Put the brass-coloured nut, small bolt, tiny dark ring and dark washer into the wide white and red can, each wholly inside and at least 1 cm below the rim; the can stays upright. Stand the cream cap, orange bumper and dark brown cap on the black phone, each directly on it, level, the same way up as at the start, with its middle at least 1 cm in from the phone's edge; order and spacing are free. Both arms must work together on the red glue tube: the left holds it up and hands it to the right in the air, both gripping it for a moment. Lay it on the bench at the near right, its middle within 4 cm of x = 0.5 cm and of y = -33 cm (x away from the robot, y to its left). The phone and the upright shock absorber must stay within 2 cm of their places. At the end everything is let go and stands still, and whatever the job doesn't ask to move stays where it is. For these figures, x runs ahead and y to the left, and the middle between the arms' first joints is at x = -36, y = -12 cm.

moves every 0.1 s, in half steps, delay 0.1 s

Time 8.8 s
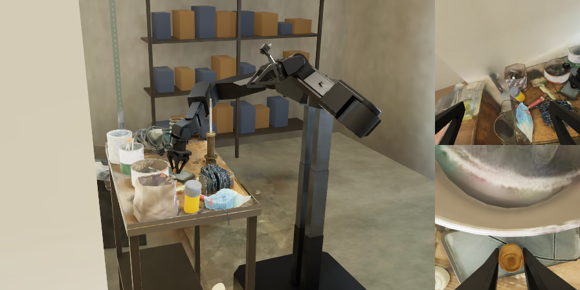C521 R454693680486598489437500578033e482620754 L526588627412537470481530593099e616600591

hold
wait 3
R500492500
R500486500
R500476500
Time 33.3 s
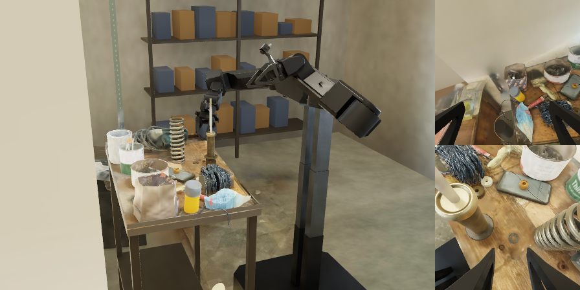C521 R481666720475572436405494529037e496619828 L526588627412537470481530593099e616600591

R523602506503508491500
R507574492502506494500
R507560481503502492500
R498548480
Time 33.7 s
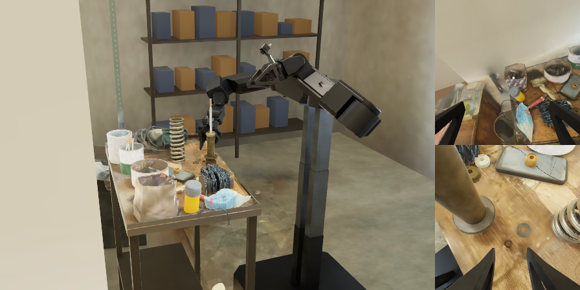C521 R483684720474573436406498535037e496629825 L526588627412537470481530593099e616600591

R498546482
R501540490
R506532496
R508522501
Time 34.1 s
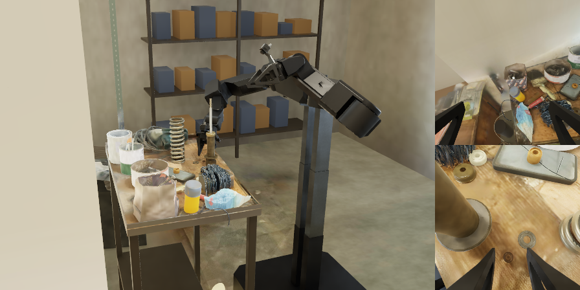C521 R481689716474573437407498536037e494632820 L526588627412537470481530593099e616600591

R509518503
R511516504
R511516506
R511516504
R511516506
